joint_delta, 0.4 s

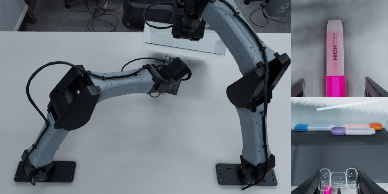R joints 31 130 144 -84 17 39, 445 -138 212, 42 -8 -90, -19 -98 0, 41. L joints -57 133 103 -30 -22 -31, 358 -83 40, 57 -19 -80, -33 -94 -2, 67. Camera -80 3 712, 48 0 -88, 1 -100 1

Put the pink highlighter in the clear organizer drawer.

R500500500501501501494 L501507504508501501501
